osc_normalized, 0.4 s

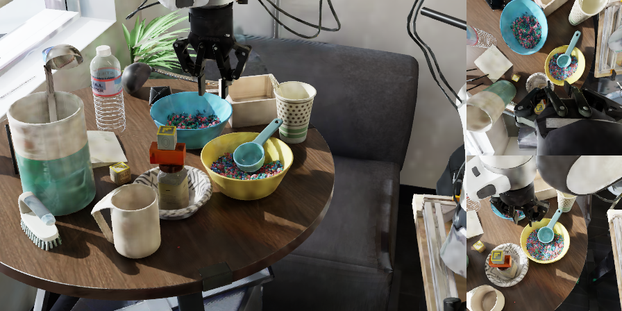R 544 101 207, -1 -1 -100, -99 16 0, 39. Camera 361 1142 730, 12 -84 -53, -99 -14 0

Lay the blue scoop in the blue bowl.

[-0.212, -0.247, -0.162, 0.006, 0.000, -0.212, 0.09]
